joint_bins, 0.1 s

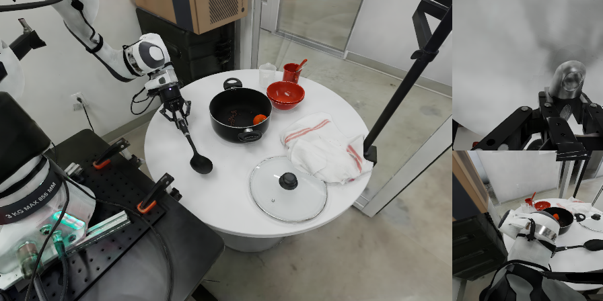R joints 55 63 -28 -104 9 132 142, 461 138 35, -23 -51 -83, 90 -43 1, 23. Camera 73 -434 650, 49 43 -76, 63 -78 -4

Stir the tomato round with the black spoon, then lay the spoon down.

127 129 129 129 128 128 128 0
